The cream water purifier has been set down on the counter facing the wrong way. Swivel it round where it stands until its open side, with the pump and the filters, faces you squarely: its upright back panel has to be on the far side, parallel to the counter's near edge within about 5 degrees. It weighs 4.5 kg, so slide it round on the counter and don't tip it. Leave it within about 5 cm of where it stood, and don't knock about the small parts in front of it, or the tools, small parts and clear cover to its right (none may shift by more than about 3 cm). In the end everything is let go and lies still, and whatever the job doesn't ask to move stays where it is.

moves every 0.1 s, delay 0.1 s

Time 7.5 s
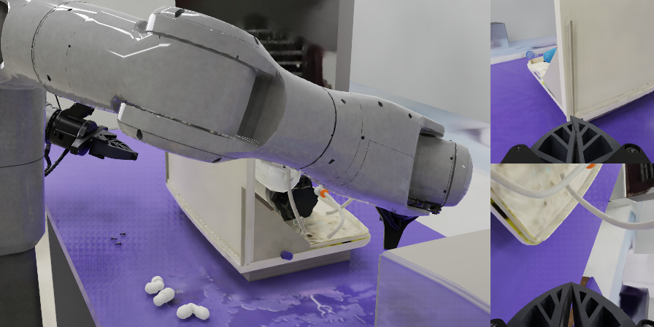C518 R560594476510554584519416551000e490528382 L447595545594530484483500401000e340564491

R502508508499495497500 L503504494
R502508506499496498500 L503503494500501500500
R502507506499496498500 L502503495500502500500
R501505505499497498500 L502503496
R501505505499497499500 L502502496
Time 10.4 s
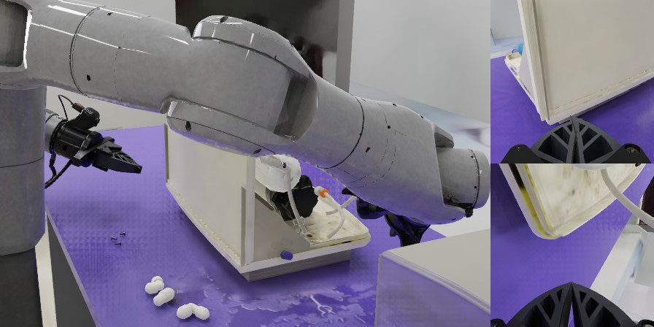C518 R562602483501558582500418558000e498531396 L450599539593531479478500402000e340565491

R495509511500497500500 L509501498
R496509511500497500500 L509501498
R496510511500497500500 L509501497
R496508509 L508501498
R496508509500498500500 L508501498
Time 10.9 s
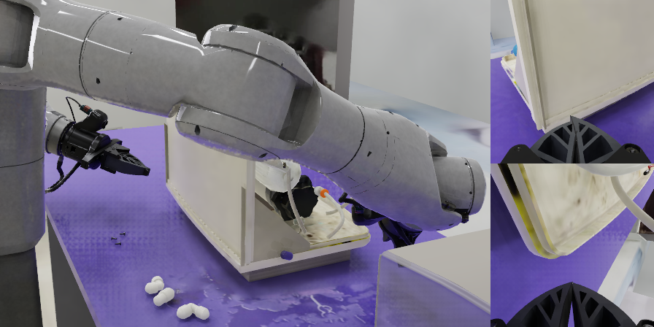C518 R559607489497558582498418557000e499533401 L455599537593531479478500402000e342567492

R497508509500498500500 L508502498
R496509511500497500500e505500515 L509502497
R495509511500497500500e505500515 L509501497
R497507509 L508501498
R496503503 L506500500
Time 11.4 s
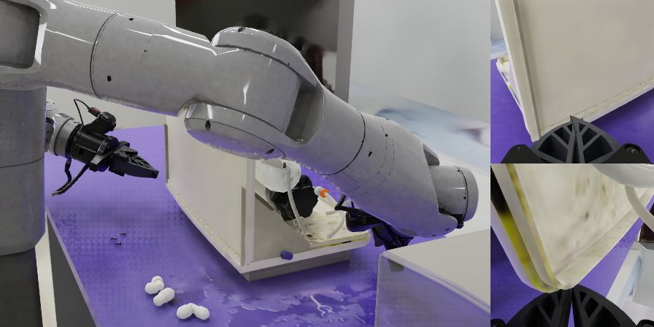C518 R557611494493557582495418557000e500534405 L459600536593531479478500402000e344569493

R494501498 L505500501
R495500495 L504500503
R498499494 L504500504
R498499493 L504500505500501500500
R497499492e500493495 L505500507
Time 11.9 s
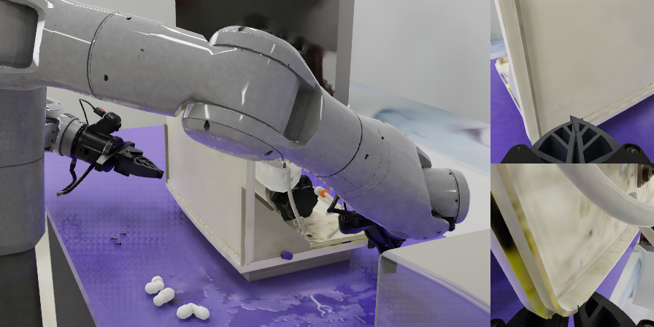C518 R554611492493557582495418557000e500533403 L460601537592532478477499403000e345571495

R496499491e500491494 L508498511
R495499490 L509497513501500499500
R492500488499500501500 L511497515
R489501487 L512497516501500499500
R500500500500500500500 L500500500500500500500
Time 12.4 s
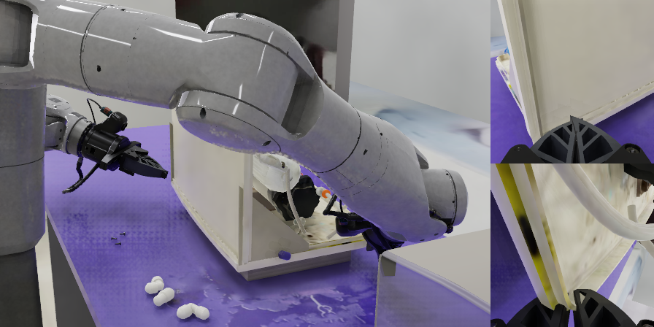C518 R553610487495557582495418557000e499530400 L463601539591532475474498403000e346573499

R500500500 L500500500500500500500
L495501494
R499499498 L497501497
R499499500 L498500498e499498497
hold
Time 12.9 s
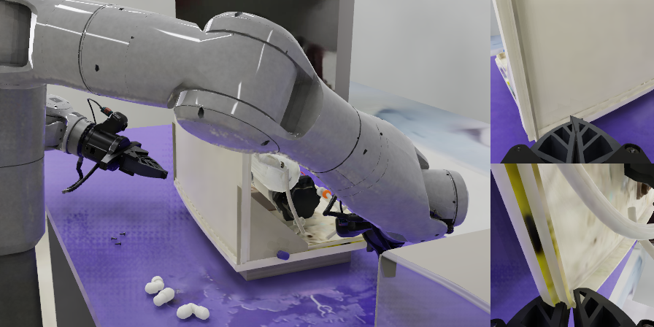C518 R553610487494558582495418557000e499530399 L462601539591532475474498403000e347574499

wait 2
R497500498 L501499500
R496500497 L504498502
R494500497 L505497503
R492501496 L504496503
R491502496 L503496504
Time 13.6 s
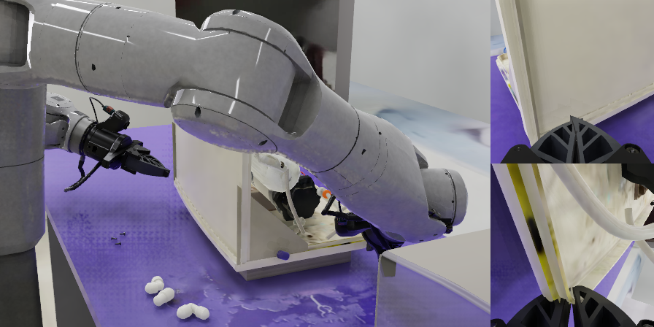C518 R553609486496557582495418557000e498529396 L463600540591532475474497403000e347575500

R490503497 L504495505
R489504496 L505494506
R488504496499498502500 L506492509501500498500
R486505495499498502500 L508492511
R484506495498498503500 L509494512
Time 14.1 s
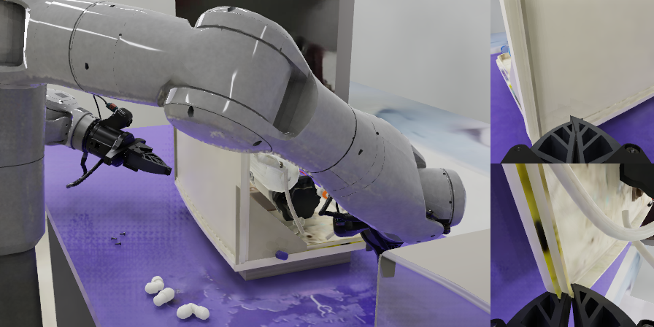C518 R552608483497557582495418557000e497528394 L464599542591533473473496404000e349576503

R482506494498497503500e499494496 L511495512502500498500
R481507494499497503500e499494496 L511495513
R500500500500500500500 L500500500500500500500
R500500500 L500500500
R502500504 L496500495
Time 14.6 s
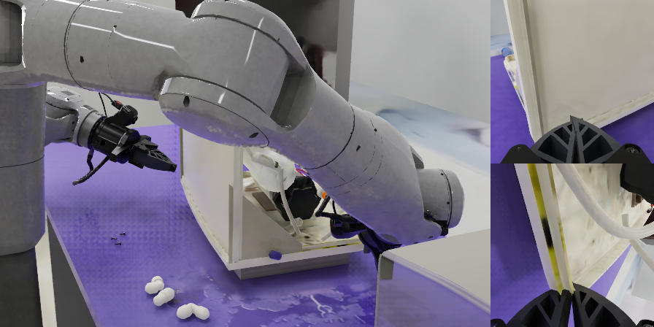C518 R552608482497557582495418557000e497526392 L466599543591533473472497404000e350578505

R502500503 L497500496
R502500503 L498501498e499499498
hold
hold
R502498495501499500540 L498506499500498500500
R503496490503497500540 L497511498500496500500
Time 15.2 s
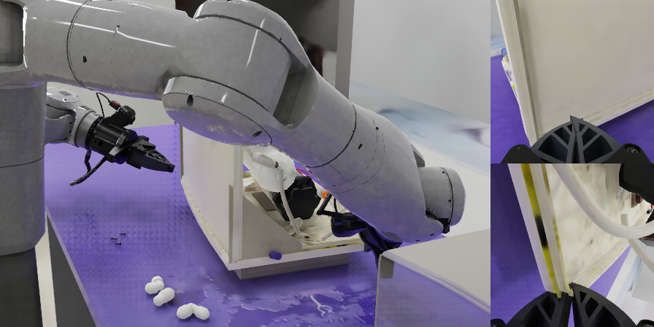C518 R551607482495557582495418557011e497526393 L465599542591532474473498404000e349576503

R505495486503496499533 L495514497500494501500
R506495486502497499513 L495514497500494501500
R501494489502497499500 L497512497500495501500
R495494490502497499500 L498512499500495501500
R493493490502498500500 L499512500500495500500
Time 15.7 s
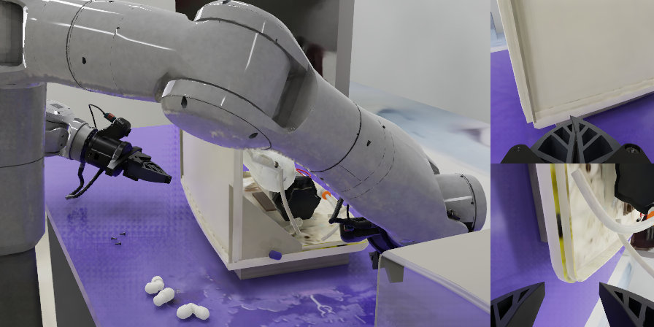C518 R551605476490553584490415552043e497527392 L464606542593533483483499402000e349574495

R492492491502498500500e498491494 L499512500500495500500
R492492491502497500500e498491495 L499512499500494501500
R494496492 L499509499499496501500
R496503499502497500500 L501508499499496500500
R496508506503495499500 L504508502500495500500
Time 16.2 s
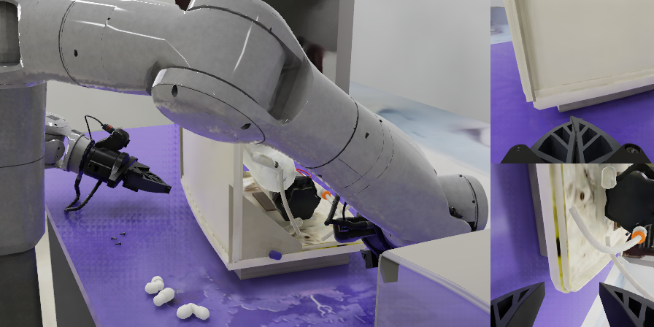C518 R547602473485550585488413548043e496525391 L464610542594534491491499400000e350572490

R496512508503494499500 L505508501500494500500
R498509509503495499500 L505506501501495500500
R499507509e507502515 L508504500e499501504
R499504509e505497511 L509503501e498504510
R499503508 L510501501
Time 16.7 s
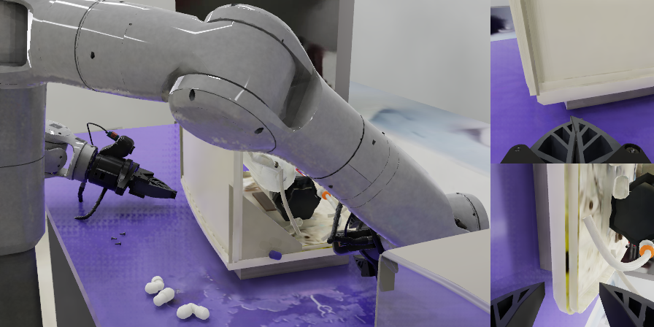C518 R545606477480547586485412544043e498528397 L467613543594534498498500400000e351572488

R499503508 L510500502
R499502508 L509500501
R499502505 L506501501
R500500505 L506500501
R500500506 L506500501
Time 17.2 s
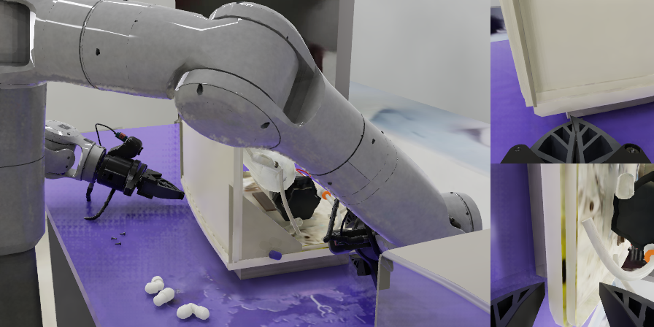C518 R544607480479547586485412545043e499528399 L470614544594534498498500400000e353574491

R500500507 L507499501
R499500506e503496507 L506499501e500503507
R500499505e503495507 L505499501e499503507
R499499504 L504500500
R500495504 L503497501
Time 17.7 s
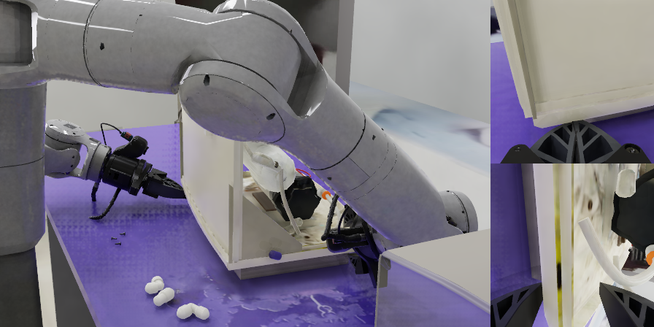C518 R544608482480547586485412545044e500526400 L473613544594534498498500400000e353575492

R500490504 L502495501
R501487504 L501493501
R501485504 L501490501
R502486505503500500500 L502491500
R503487506504500500500e501494503 L503492500
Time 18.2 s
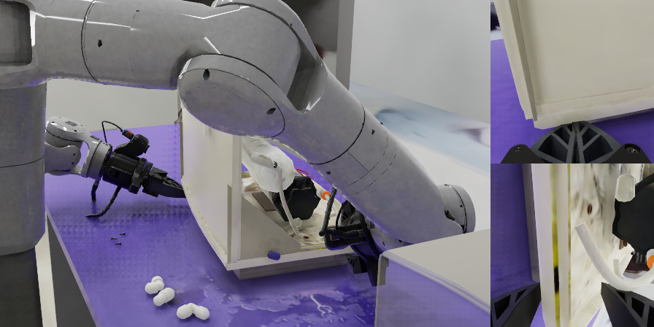C518 R543608481479550584485413548047e500525400 L472613544593536498498499400000e353576492

R504487507504501500500 L503492500
R505487508503501499500 L503492500
R505487508503500499500 L503492500
R505487508504500499500 L503493500
R505488507504501499500 L503493500
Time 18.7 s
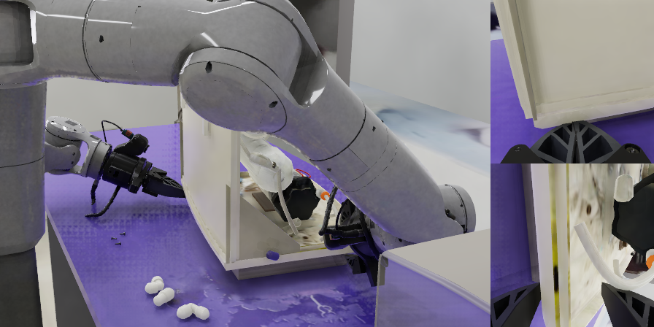C518 R543607481479549584485413547047e500524400 L472613544593536498498499400000e353575492

R503491506 L503494500
R502492505502500500507 L503494500
R502493505 L503494500
R501494504 L503494500
R500497502 L503494500
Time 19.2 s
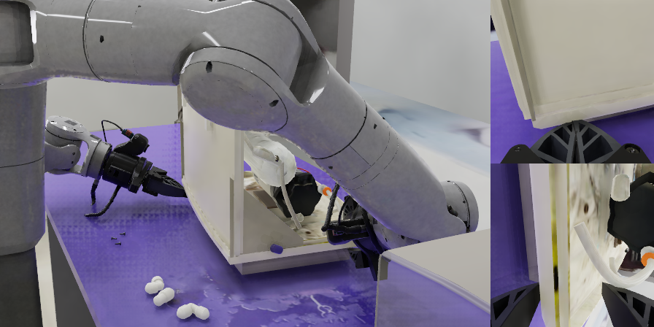C518 R544605482479548585485412545048e500524400 L472613544593536498498499400000e353575492

L503494500
L503494500
L503494500
L503495500
L502495500
L502496500
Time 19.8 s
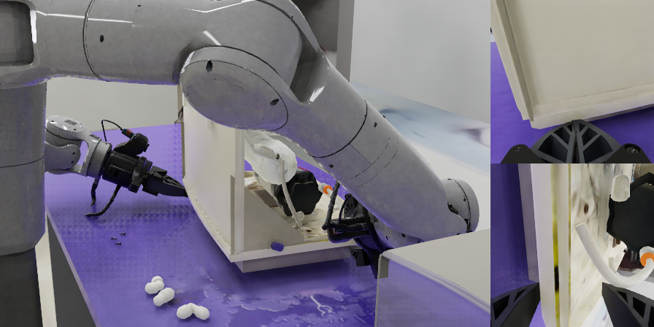C518 R544604482479548586485412545048e500524400 L473612544594535498498500400000e353575492

L502496500
L502496500
L502497500
L502497500
L502497500
L502497500
L502498500
L502498500
L502498500
L501498499
L501498499
L501498500
L501498500
L501498499
L501498499
R499501500 L501497500
R499502501 L501495500
R500503501 L501494499
R500504501 L501494499
R500503500 L501495499
R499504500 L501495499
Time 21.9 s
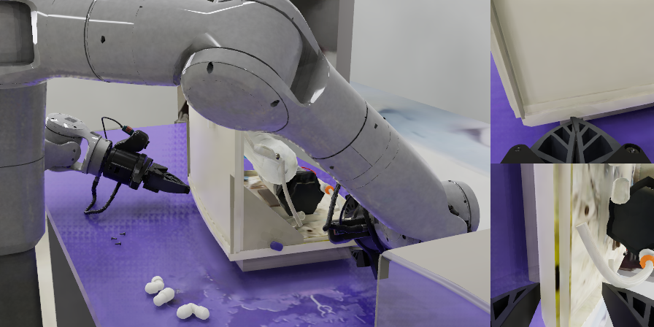C518 R544605482479547586485412545048e500524401 L473611544594535498498500400000e353575492

R499504500 L501494499
R499505500 L500496500
R499503501e502497506 L499502500
R499502501e502496505 L499502500
R499502501 L499502500
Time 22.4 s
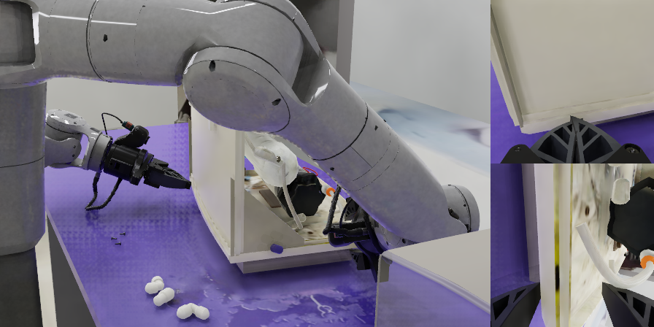C518 R545606482480547586485412545048e501524402 L473608544594534497497500400000e353575492

L499502500
R499501500 L499502500
R498502500 L499502500
R498502500 L499502500
R498502500 L499502500
R498502500 L499502500
R498502500 L499502500
R498502500
R498502500
R498502500
R498502500 L498507502499496503500
R498502500 L496512503499493506500
R498502500 L498516504499491507500
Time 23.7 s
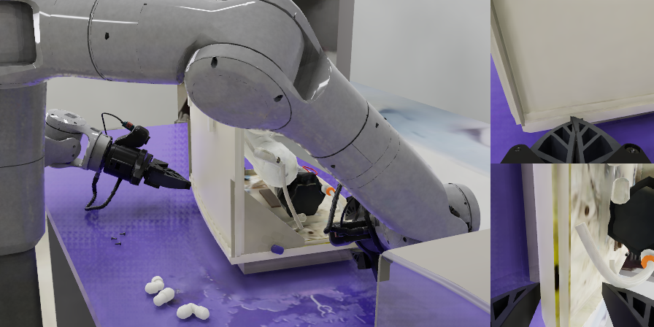C518 R545606483480547586485412545048e501524403 L473610545592538504504500400000e353575491

R498502500 L500517504499492507500
R500500500 L500500500500500500500
L500500500500500500500
L498502503
L500503502
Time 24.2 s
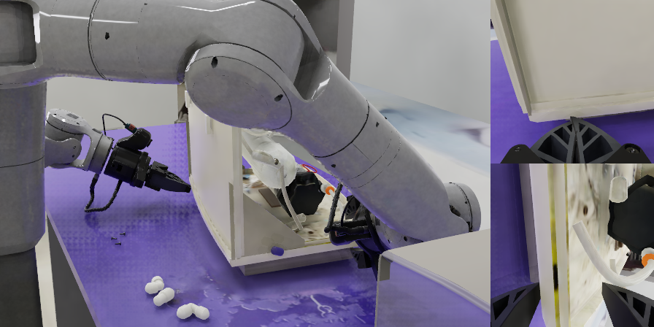C518 R545605483479547586485412545048e501524403 L473611546591540507507500400000e354574488

L498499499
L498498499
L498501499
L498504499
L498504499
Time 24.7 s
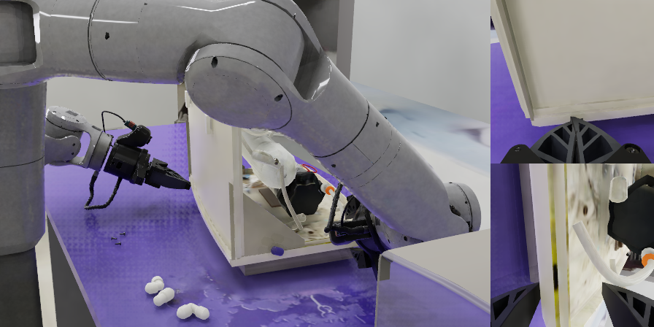C518 R545605483479547586485412545048e501524403 L473609546592539508508501400000e354574488

L499505499
L499505499
L498505500
L498503501
L499503501
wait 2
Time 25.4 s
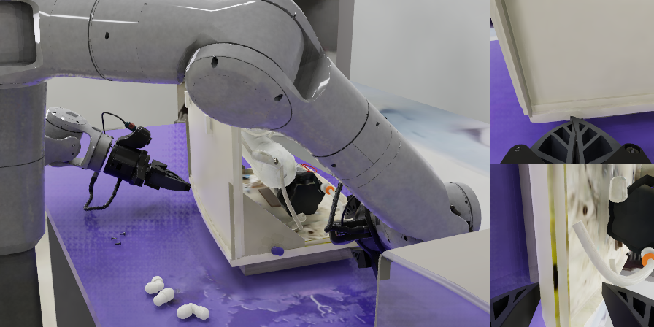C518 R545605483479547586485412545048e501524403 L473610546591540507508500400000e353573488

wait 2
R499502500 L497500499
R499503500 L493500498500499501500
R500504500 L496504500499498502500
R499504499 L500509502499498502500e496500505
R499505499 L503507501500498501500e496502508
R499505499 L505504500
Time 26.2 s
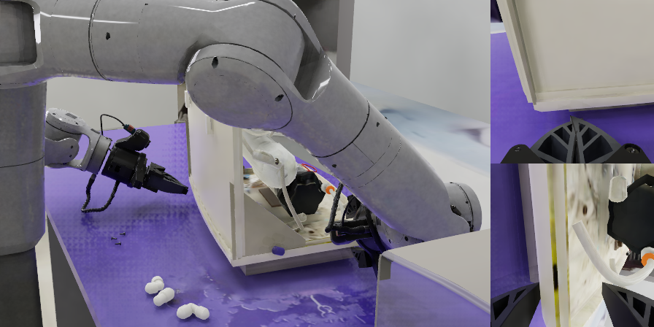C518 R545605483479547586485412544048e501524403 L472613547590543510511500401000e353573488

R498505499 L507502500
R498505499 L507502502
R498505499 L507501502
R498505499e502497505 L506501502
R498504499e502496506 L506499502e500504508
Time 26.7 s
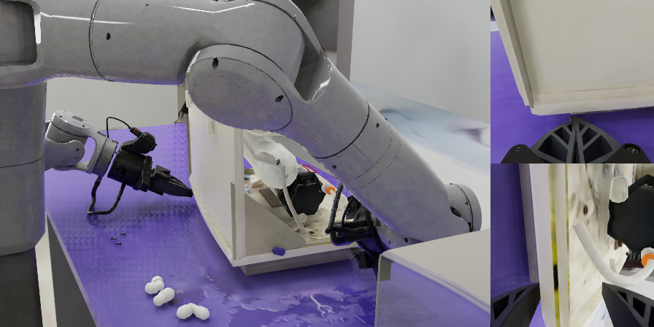C518 R545606483480546586485411544048e501524404 L474614547590543510511500401000e354575490

R498504498 L505499502e500504508
R498504498 L505499501
R498504499 L505499500
R498504499 L504499500
R498504499 L503498500
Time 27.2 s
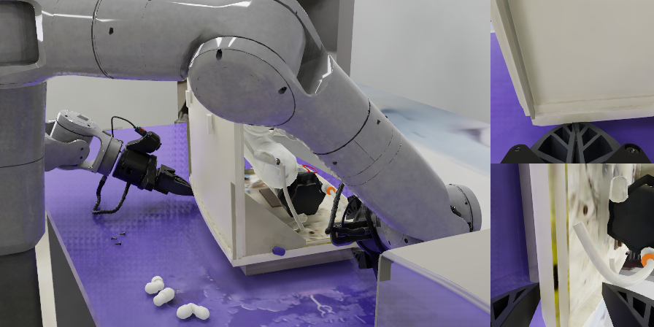C518 R545606483480546586485412544048e502523405 L476614548590543510511500401000e355577492

R498504499 L503497501
R498504499 L504496501
R498504499 L504495501
R498504499 L504493500
R498504499 L504492500
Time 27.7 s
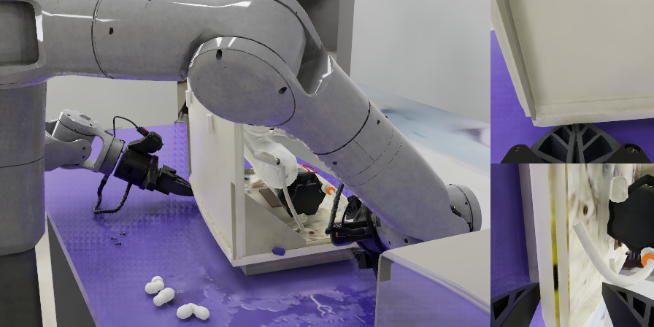C518 R545606483480546586485412544048e502523405 L477614548589544510511500401000e355577493

R498504499e502496506 L504491500
R498504499e502496506 L504490500
R498504498 L504489500
R498503499 L504488499
R498503499 L504488499
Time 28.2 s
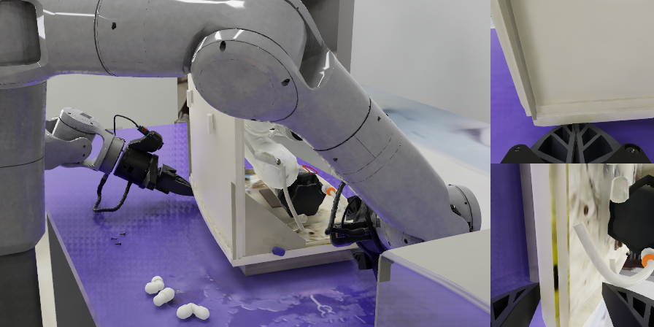C518 R545606483480547586485412544048e502522406 L476614548589545510512499401000e355577493

R498503499 L504488499
R498503499 L505489500501501497500
R498503499 L505489500501501497500
R498503499 L505489500
R498503499 L505489500
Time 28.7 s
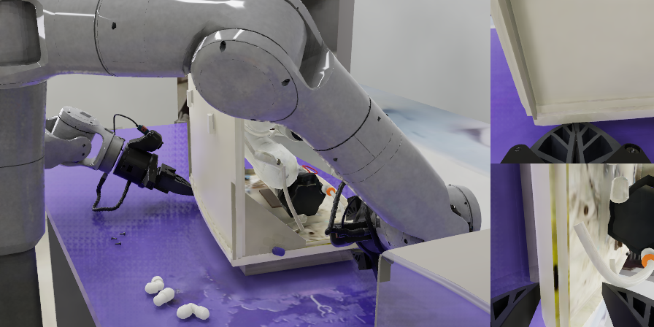C518 R545606483480547586485412545048e502522406 L476613548589545510511500401000e355577493

R499503499 L505490500
R499502499 L505491499
R499502499 L505491499
R499502499 L505491499
R499502499 L504491499
R499502499 L504491499
R499502499 L505491499
R499502499 L505491499
R499502499 L505491499
R499502499 L504491499
R499502499 L504491499
R499502499 L503493499
R499502499 L502494498
R499502499 L499495498
R499502499 L496497497
R499502499 L492496497
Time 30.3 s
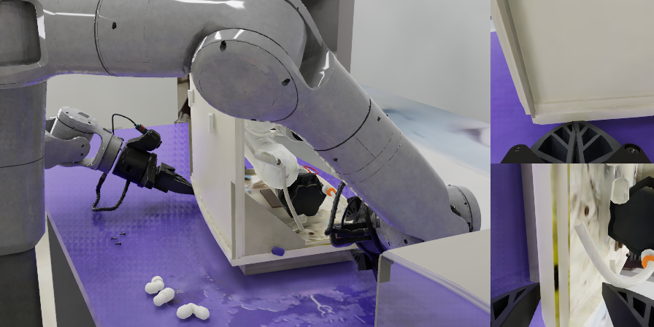C518 R545606483479547586485412545048e502522406 L476613548590543510511500401000e354576492

R499502499 L488497497
R499502499 L487499497
R499502499 L487498498
R499502499 L484501499
R499502499 L482502499499499503500
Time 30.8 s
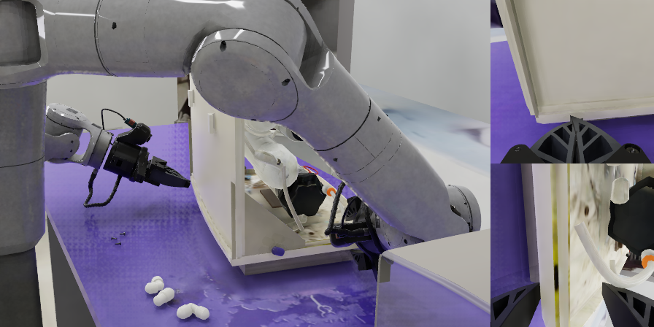C518 R545606483479547586485412545048e502522406 L471607547591541510510501401000e350572490

R499502499 L482502499499499503500
R499502499 L482501498
R499502499 L487504499
R499502499 L490502498498503502514
R499502499 L492497498498506501508
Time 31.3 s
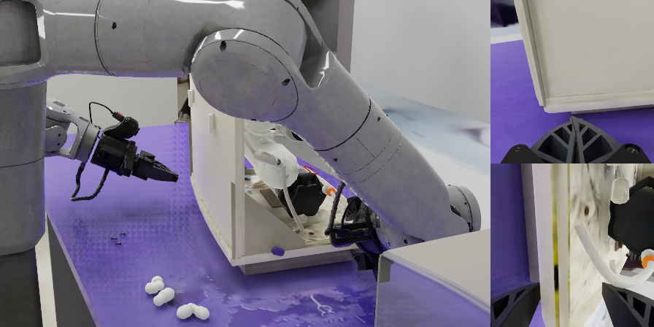C518 R545606483479547586485412545048e502522406 L466605546591541508508500400003e346569489

R499502499 L491494500499507501500
R499502499 L492493499499507501500
R499502499 L493493499500506501500
R499502499 L494499500500504501500
R499502499 L494499501499504501500
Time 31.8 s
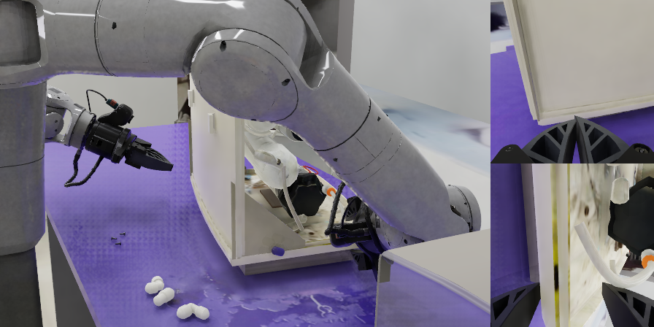C518 R545606483479547586485412545048e502522406 L464598545592539496496499400007e343570495

R499502499 L493496500499506501500
R499502499 L493493500500506501500
R499502499 L493492500500506501500
R499502499 L494492500500507501500
R499502499 L495498502500504501500
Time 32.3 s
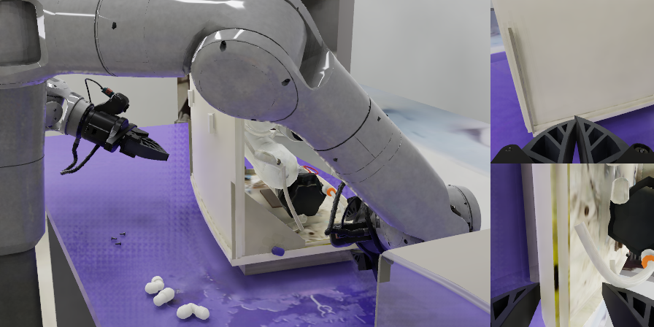C518 R545606483479547586485412545048e502522406 L462592543592537485484499401007e342570501

R499502499 L495497502500504501508
R499502499 L494494500499506502508
R499502499 L494492501500506502506
R499502499 L495492501500506501500
R499502499 L494492501500507501500
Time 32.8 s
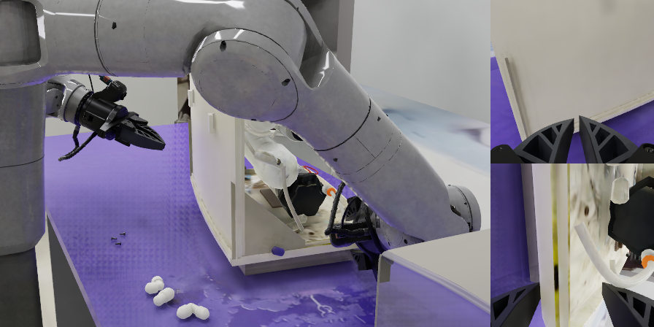C518 R545606483479547586485412545048e502522406 L461586542590536475474499404015e341571508

R499502499 L495497503500504501500
R499502499 L496497503500503501505
R499502499 L495494501500505502505
R499502499 L495491502500506502500
R499502499 L495490502501507501500
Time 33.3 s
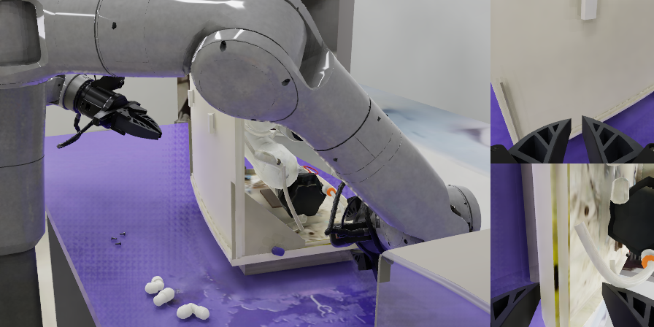C518 R545606483479547586485412545048e502522406 L459579541586535464462500408019e341572516

R499502499 L495491502501507501500
R499502499 L497497503500503502500
R499502499 L497496504500503502506
R499502499 L496492502500505502506e496494524
R499502499 L496491503501506502500e496492529
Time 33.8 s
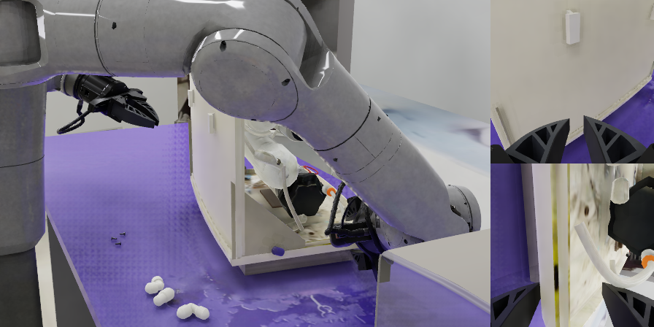C518 R545606483479547586485412545048e502522406 L458574540583535456453501412024e342572525

R499502499 L496493503501507502500
R499502499 L496491503501507502500
R499502499 L498495504501503502500
R499502499 L498495504501503502506e495488520
R499502499 L497492502501505502506e495484527
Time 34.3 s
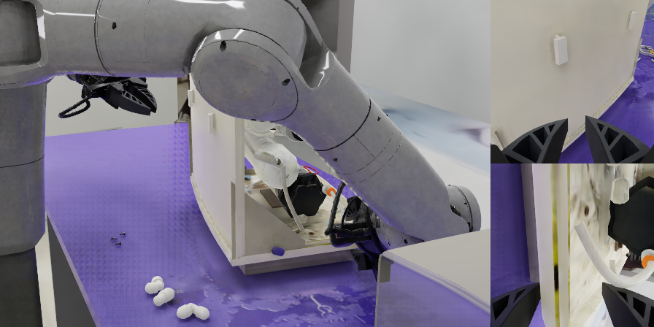C518 R545606483479547586485412545048e502522406 L457568539577536448443502418027e342569536

R499502499 L496492503503506503500
R499502499 L497491503502506503500
R499502499 L498489504502506503500
R499502499 L498489504503506503506e501480530
R499502499 L499489504503506503506e500476531
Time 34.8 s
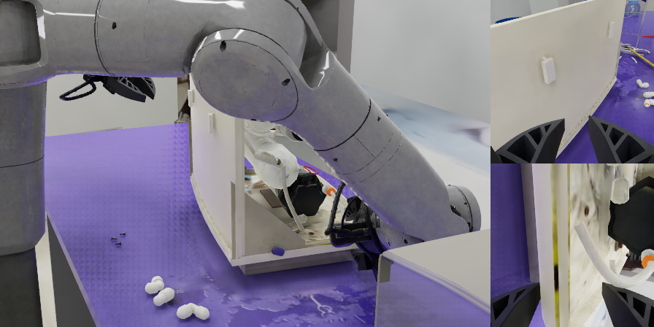C518 R545606483479547586485412545048e502522406 L456560538569540440433504426032e343563549

R499502499 L498492504503506504500
R499502499 L498490504503506503500
R499502499 L499490504503505502500
R499502499 L501490505504505503505e504474525
R499502499 L501489505505505504505e504468529
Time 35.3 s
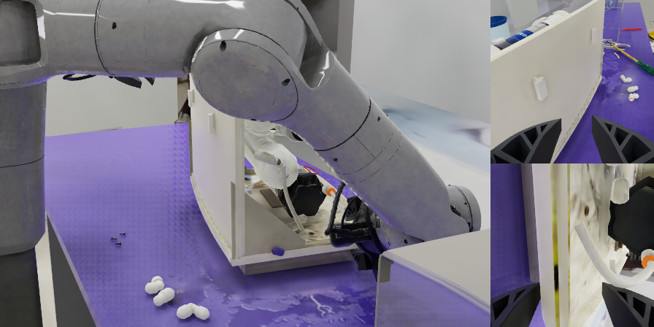C518 R545606483479547586485412545048e502522406 L455554538560545434424506435037e345554562

R499502499 L500491505506506505500
R499502499 L501490504505506505500
R499502499 L502492505503503503500
R499502499 L502492505505503503500
R499502499 L502490505506505505500e510467520
